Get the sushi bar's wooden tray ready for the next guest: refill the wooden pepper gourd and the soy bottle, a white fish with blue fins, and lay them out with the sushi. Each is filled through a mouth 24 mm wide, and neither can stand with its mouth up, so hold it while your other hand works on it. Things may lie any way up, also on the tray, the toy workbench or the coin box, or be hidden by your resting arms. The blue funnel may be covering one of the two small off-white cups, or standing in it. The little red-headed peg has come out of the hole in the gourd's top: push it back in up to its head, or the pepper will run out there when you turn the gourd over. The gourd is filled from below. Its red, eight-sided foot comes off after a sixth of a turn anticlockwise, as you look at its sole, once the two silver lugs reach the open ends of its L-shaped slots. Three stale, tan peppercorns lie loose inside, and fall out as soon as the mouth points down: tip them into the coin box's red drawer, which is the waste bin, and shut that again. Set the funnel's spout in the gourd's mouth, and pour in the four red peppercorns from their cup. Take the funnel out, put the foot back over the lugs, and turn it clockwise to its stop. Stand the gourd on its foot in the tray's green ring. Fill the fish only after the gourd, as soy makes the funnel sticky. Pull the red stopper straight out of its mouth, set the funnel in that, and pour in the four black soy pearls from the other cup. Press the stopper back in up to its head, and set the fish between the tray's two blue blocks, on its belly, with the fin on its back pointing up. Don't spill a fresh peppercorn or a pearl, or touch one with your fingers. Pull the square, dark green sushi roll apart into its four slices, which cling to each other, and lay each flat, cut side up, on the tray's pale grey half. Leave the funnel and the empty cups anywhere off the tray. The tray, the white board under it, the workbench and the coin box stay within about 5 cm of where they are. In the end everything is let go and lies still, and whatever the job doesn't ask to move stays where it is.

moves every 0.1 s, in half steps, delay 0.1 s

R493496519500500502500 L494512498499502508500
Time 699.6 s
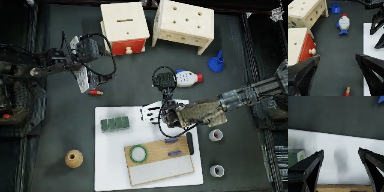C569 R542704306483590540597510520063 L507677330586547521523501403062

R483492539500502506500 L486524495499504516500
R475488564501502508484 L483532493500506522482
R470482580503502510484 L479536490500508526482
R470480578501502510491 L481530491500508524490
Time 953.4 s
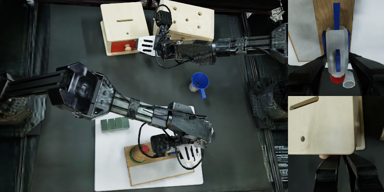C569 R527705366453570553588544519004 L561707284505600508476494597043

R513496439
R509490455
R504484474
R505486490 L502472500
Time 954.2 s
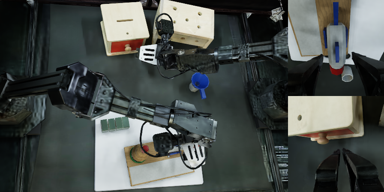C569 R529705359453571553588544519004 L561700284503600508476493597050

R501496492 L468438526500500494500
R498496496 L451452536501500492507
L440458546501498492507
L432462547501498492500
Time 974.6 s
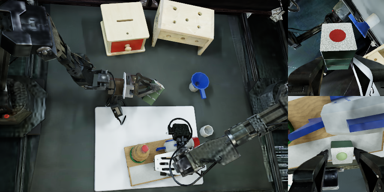C569 R556708258498600504600502498046 L545687326600502503496581558036

R498440498 L524480498455494479490
R494426496 L524482498457494479490
R497424508497498514500 L524480500457496479490
R501424518496496522500 L524478502458496477490
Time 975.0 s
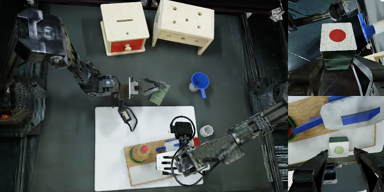C569 R557702259499600505600501497046 L549686326599493509504594535036

R507426537496496528511 L524480502462498477490
R510426549495496534511 L522482498466498477490
R510436549496496530506 L518484499473498480490
R510444555498494532500 L514484499477500482490
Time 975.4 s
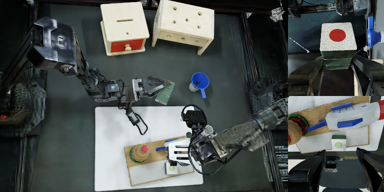C569 R558691265484599502599516498056 L553684326598484514514598513036

R511448561497494536500 L512482499479500482490
R508460547498494530500 L510484499485500487490
R508466551496494532500 L506488496491502491490
R510468557497494536500 L504490496494502496490
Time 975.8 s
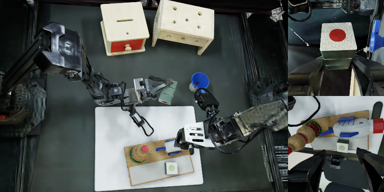C569 R560684274466594500594534500056 L555683326596479517521598504036

R507466567497494544500 L502490496
R509472569497494544500 L504488496
R507478567499494544500 L502490496
R507480565499494544500 L502490496
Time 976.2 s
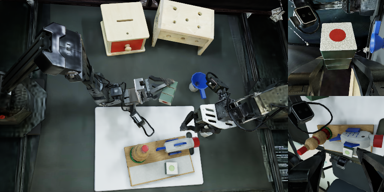C569 R562679286444583496583556500056 L555683325596479518521598503036

R505486563501494544500 L502490498
R503488560503496544500 L500492500
R503494560503496544500 L500494498
R504498558505494544500 L500494500
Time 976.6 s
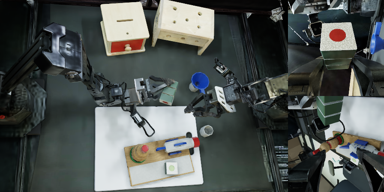C569 R563676297424565495565576500056 L556683325596478517522598502036

R504502558505494542500 L500494500
R502504556505496542500 L500494500
R501504536502500528500 L500496500
R500508532500500524500
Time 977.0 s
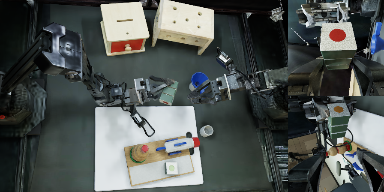C569 R563676308410544493544590504056 L556683325596478517522598502036

R500514530502498524500
R500514532504498522500
R494518526503498516500
R489518515503498512500
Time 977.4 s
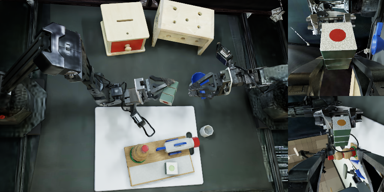C569 R563677314405530493530595503056 L556682325596478517522597502036

R487518509503498510500
R490516505502498506500
R490516503
R486514501
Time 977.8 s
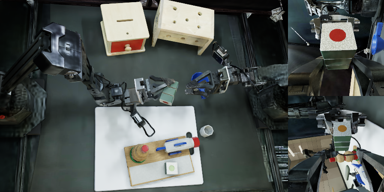C569 R561678315403524493523597503056 L556682325596478517522597502036

R484516497
R482508497
R486504497
R490502495
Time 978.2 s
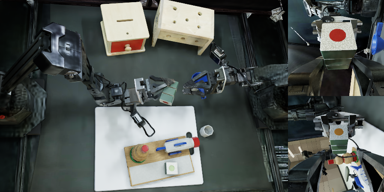C569 R559680316403524494524597503056 L556682325596478517522597502036

R492502495
R494504496
R494502496
R494502494
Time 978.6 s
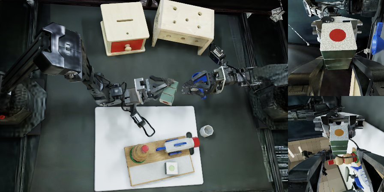C569 R559680316403524494524597503056 L556682325596478517522597502036

R496500496
R498502496
hold
hold
